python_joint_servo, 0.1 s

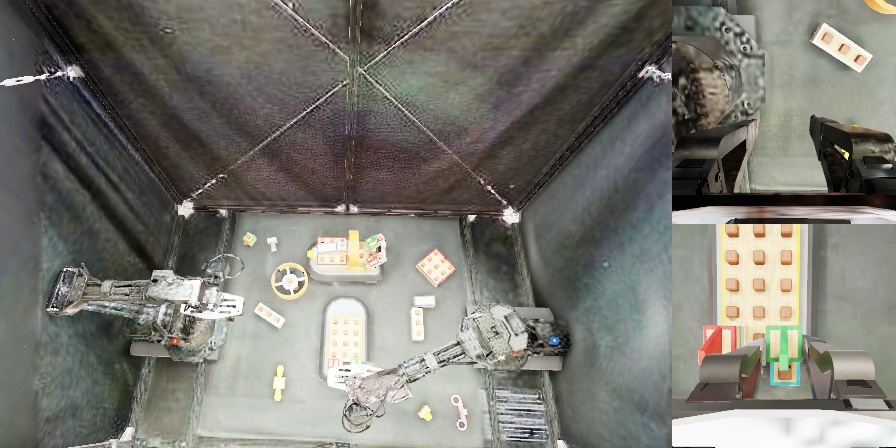R joints 23 24 -9 -19 81 -62, -110 -31 125, 33 2 -94, 0 -100 -2, 30. L joints 1 -44 43 0 90 -90, -2 335 200, 0 0 -100, 0 -100 0, 45. Camera -219 19 1228, 44 2 -90, 3 -100 0
right.servo_j([0.400, 0.425, -0.160, -0.335, 1.416, -1.084])
right.gripper.move(0.030)
left.servo_j([0.019, -0.765, 0.748, -0.002, 1.578, -1.574])
left.gripper.move(0.045)

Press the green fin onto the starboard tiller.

right.servo_j([0.399, 0.429, -0.154, -0.336, 1.411, -1.084])
right.gripper.move(0.000)
left.gripper.move(0.046)
